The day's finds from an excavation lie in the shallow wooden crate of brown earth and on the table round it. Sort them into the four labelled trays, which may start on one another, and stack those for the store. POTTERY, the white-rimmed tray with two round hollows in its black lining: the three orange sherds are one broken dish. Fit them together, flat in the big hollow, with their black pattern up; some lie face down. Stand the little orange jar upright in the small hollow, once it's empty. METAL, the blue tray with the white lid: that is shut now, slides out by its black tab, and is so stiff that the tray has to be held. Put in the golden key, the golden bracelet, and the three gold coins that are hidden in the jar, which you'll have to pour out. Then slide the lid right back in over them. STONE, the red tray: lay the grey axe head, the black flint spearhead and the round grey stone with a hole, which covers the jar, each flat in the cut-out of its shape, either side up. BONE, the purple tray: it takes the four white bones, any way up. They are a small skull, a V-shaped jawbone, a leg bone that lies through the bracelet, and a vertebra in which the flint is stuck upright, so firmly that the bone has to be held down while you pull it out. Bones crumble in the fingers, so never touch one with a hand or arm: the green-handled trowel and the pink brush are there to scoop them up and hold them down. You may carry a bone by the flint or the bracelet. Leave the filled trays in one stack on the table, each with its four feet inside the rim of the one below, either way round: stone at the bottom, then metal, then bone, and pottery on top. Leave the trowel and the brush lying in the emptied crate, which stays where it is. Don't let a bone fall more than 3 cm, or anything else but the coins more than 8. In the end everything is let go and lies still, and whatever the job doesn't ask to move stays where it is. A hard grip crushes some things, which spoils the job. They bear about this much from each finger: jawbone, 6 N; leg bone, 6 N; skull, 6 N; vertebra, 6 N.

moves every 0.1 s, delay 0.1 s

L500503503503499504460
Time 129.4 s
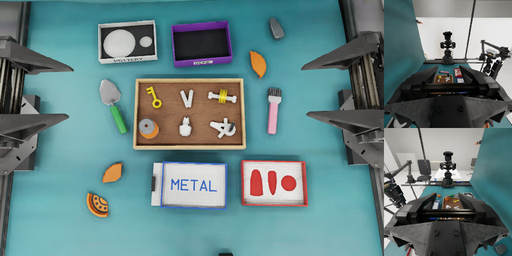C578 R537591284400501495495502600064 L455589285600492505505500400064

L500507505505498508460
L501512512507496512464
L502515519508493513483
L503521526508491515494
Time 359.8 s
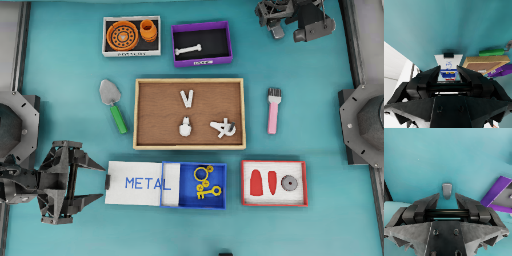C578 R555667352503600500405503470046 L449650246548588495507502600047

R501508497
R501508496
R501508497
R501505497
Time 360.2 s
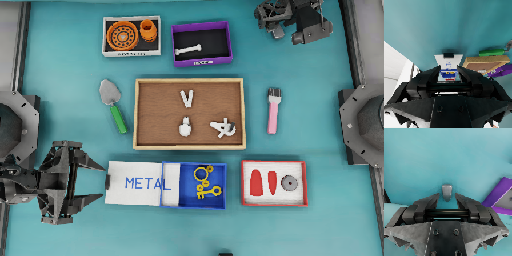C578 R555669352503600500405503470046 L449650246548588495507502600047

R502504496
R501502497
R501502497
R501501497
R501501497
R501501498
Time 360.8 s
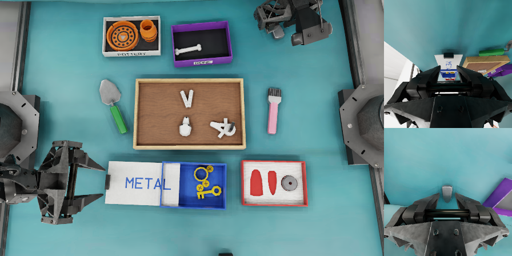C578 R555670352503600500405503470046 L449650246548588495507502600047

R501501498
hold
hold
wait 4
R500500499500500501460
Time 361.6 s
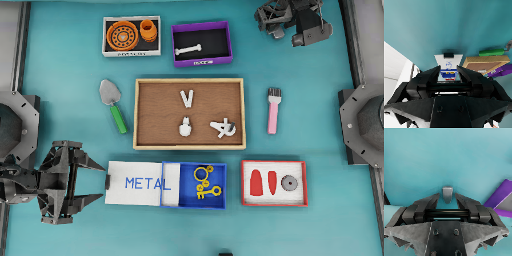C578 R555670351503600500405503470046 L449650246548588495507502600047

R499499500500500501460
R499499500500500500468
R499499501500500500473
R500499501500500500473
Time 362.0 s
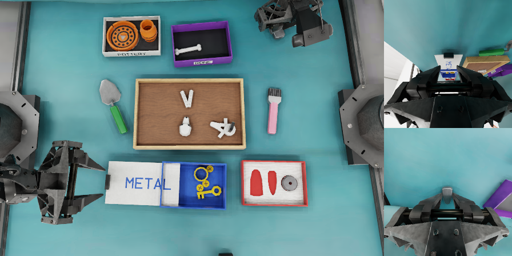C578 R555670351504600499405503469028 L449650246548588495507502600047

R499499500500500500473
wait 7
R499496501
R499491502
R499478500
R499467498
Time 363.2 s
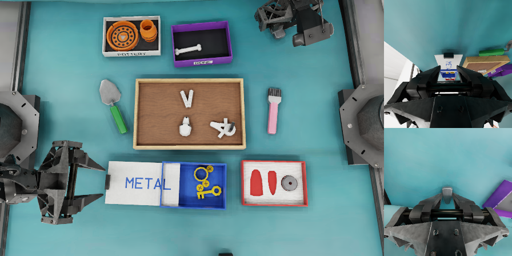C578 R555669351504600499405504469028 L449650246548588495507502600047

R497462488500502501490
R495463479501504501490
R493475468500506501490
R493489460499506500490
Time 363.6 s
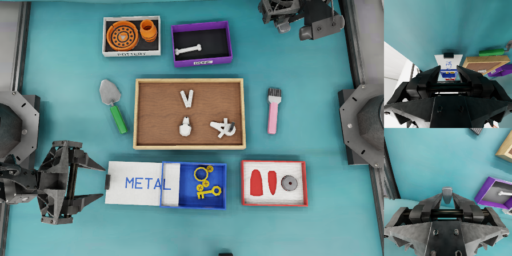C578 R554656347503600500404503472028 L449650246548588495507502600047

R495497458499506499490
R495500458499505500490
R496502458499505500490
R496503457499505500490
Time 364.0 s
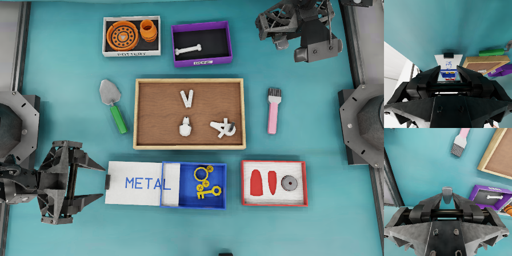C578 R551653333503600500402502479028 L449650246548588495507502600047

R498504468499504499490
R498504469499503499490
R497504466499504499490
R495504459499503500490
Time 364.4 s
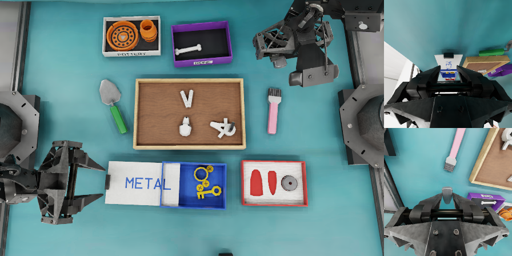C578 R549653321503600499401503484028 L449650246548588495507502600047

R497504468
R498504469499502499490
R498504466499504499490
R496504459
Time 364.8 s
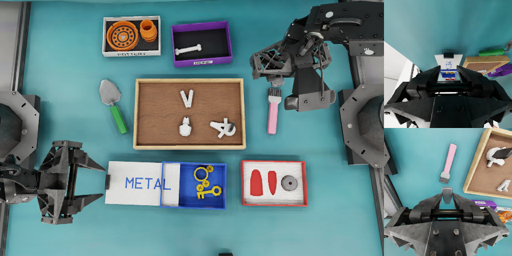C578 R547653309502600499401502487028 L449650246548588495507502600047

R497504469
R498504470499501499490
R497504466499503499490
R495504459499503499490
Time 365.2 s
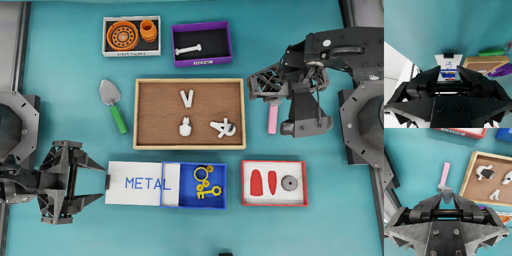C578 R545653298502600499401502489028 L449650246548588495507502600047

R498504469
R497504471
R496504468499503499490
R493504460499503499490
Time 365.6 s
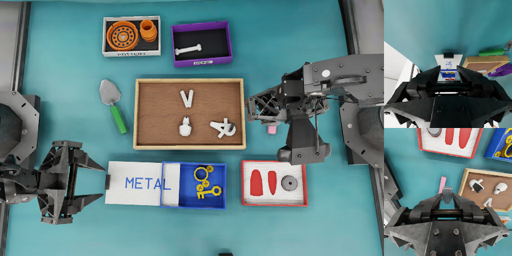C578 R543653284502600499400502492028 L449650246548588495507502600047

R494504470
R494504470499502498490
R493504467499504498490
R492504459499504499490
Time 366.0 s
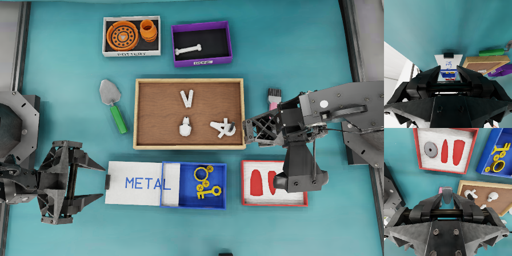C578 R542653274502600498400502494028 L449650246548588495507502600047

R494504469
R493505470499504499490
R491506467500506499490
R491507461500506499490
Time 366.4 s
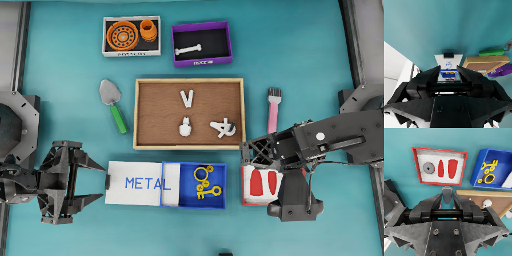C578 R539654261503600498400503500028 L449650246548588495507502600047

R494506473
R495512480500503499490
R494516483499504499490
R494519482499503499490
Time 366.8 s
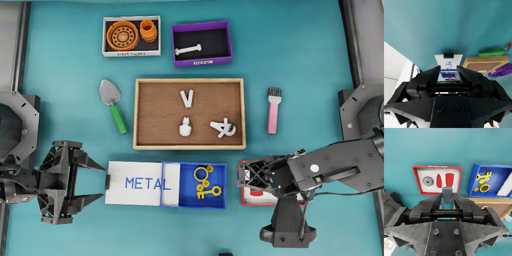C578 R538656253503600498400503502028 L449650246548588495507502600047

R496515485
R496514491
R497514495
R497514498
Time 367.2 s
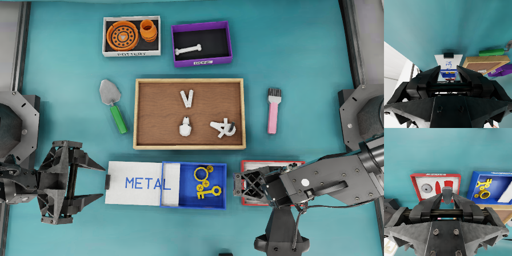C578 R537660249504600497400504503028 L449650246548588495507502600047

R498514498
R500514498500502500490
R501513498
R502513500
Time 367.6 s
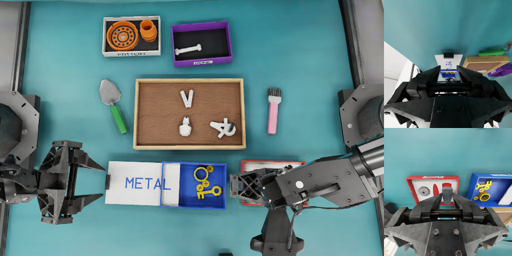C578 R536663248502600497400502504028 L449650246548588495507502600047

R504514502
R504511502
R504509502
R504508502
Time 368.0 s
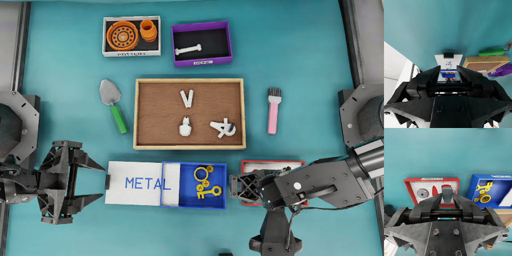C578 R536665248502600496400502504028 L449650246548588495507502600047

R503507502
R504507502
R503505502
R501503501
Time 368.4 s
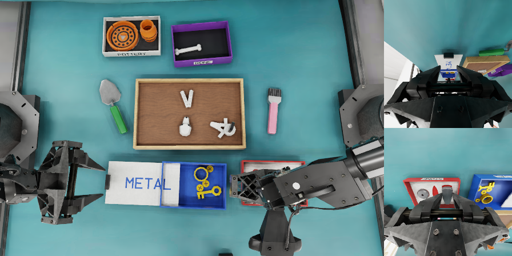C578 R536666248503600497400503505028 L449650246548588495507502600047

R501502501
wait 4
R499502501
R500504502
R500504501
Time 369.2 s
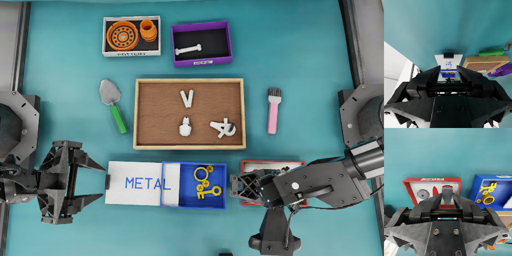C578 R537667248503600497400503505028 L449650246548588495507502600047

R500504501
R500505501
R500505501
R499503501
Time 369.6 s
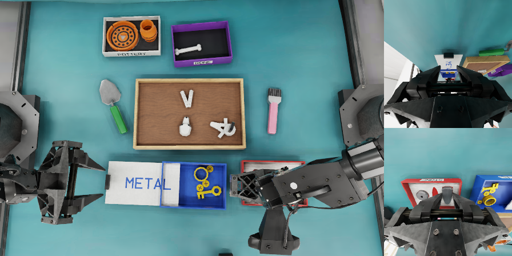C578 R537668248503600497400503505028 L449650246548588495507502600047

R500502502
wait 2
R500500501500500499514
R500500501500500499511
R499500501500500499509
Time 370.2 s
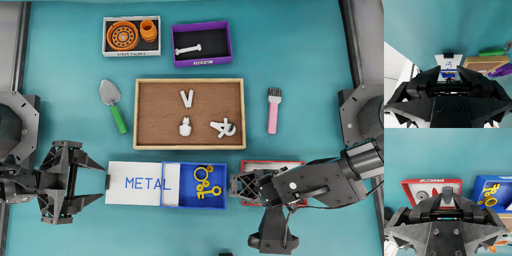C578 R537669248504600497400504505033 L449650246548588495507502600047

R498501501
hold
R498500501
hold
R498498501
R498486501
R498475500
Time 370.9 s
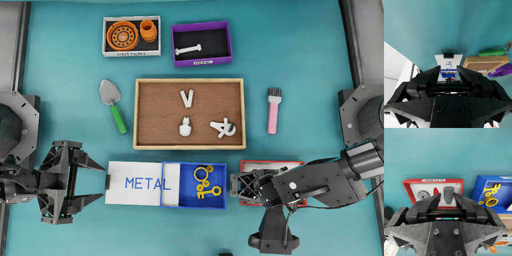C578 R537669248505600497400505505038 L449650246548588495507502600047

R496469500
R494467498
R494476498499500503500
R494484498499500503500
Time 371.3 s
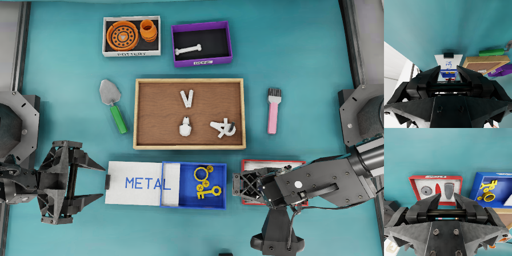C578 R538663249507600498400507505038 L449650246548588495507502600047

R495489498
R495490498
R494490497499500503500
R495490497
R496492498
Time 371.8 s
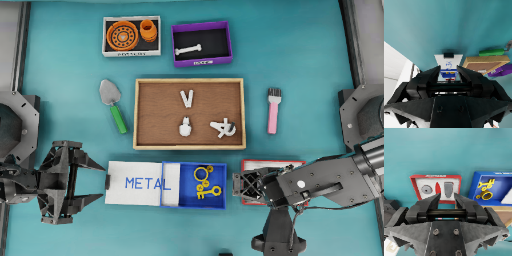C578 R538661249505600498400506505038 L449650246548588495507502600047

R498495498
R499498499
hold
hold
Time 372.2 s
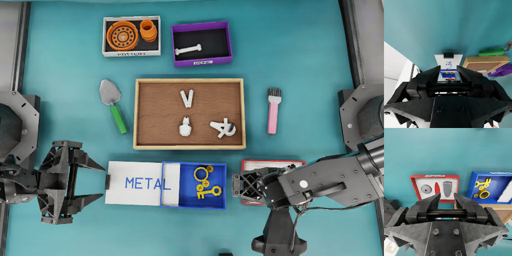C578 R537659248504600497400504505038 L449650246548588495507502600047

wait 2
R500494499500500500481
R500487500500500500480
R500473499500500500488
R501461499
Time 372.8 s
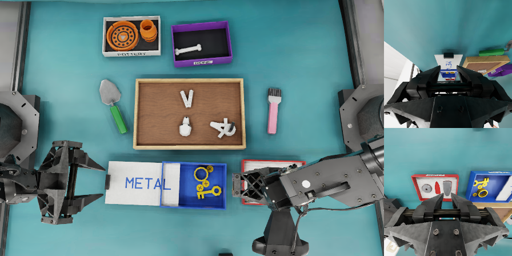C578 R537656248504600497400504505020 L449650246548588495507502600047

R502459498500504500500
R503461498500508500500
R504474495500513500500
R505486494500517500500
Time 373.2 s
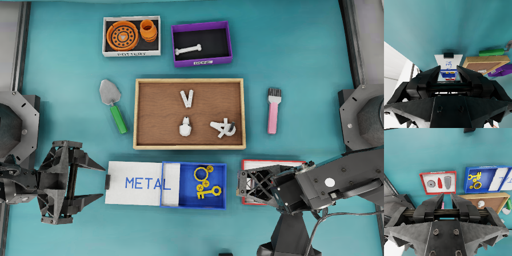C578 R537643248504600497401504513019 L449650246548588495507502600047

R505496492500519500500
R505499492500520500500
R505500492500521500500
R506501493500521499500
